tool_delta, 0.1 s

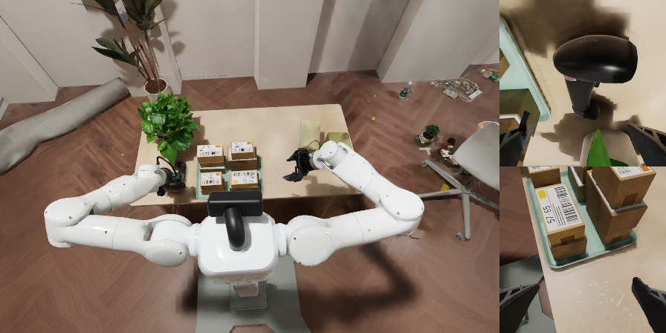R 156 1058 584, -62 76 19, 28 -2 96, 81. L -386 1118 592, 4 86 52, -100 1 6, 81. Camera 1256, -1 87 49, 100 2 0

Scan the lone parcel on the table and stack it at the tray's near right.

R500500500500500500501 L500500485499502501501
